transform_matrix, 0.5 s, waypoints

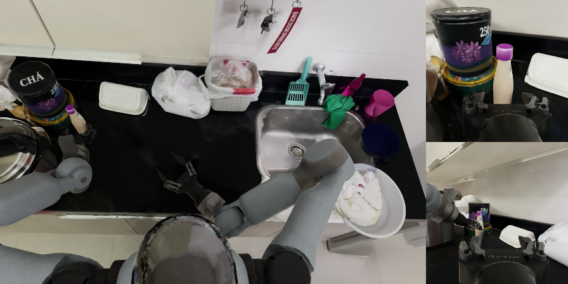R 376 58 374, 72 69 -1, 69 -72 1, 74. L 557 390 296, 84 23 -50, 27 -96 0, 77. Camera -7 3 1296, 44 -11 -89, -6 -99 10
right matrix: -0.006 0.692 0.722 0.376 0.015 -0.722 0.692 0.058 1.000 0.015 -0.006 0.374; gripper: 0.074
left matrix: 0.480 0.267 0.835 0.557 0.138 -0.964 0.229 0.390 0.866 0.005 -0.500 0.296; gripper: 0.077

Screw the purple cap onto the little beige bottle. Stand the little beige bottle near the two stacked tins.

right matrix: -0.006 0.693 0.721 0.376 0.014 -0.721 0.693 0.058 1.000 0.015 -0.006 0.374; gripper: 0.075
left matrix: 0.483 0.263 0.835 0.536 0.135 -0.965 0.225 0.382 0.865 0.004 -0.501 0.302; gripper: 0.078
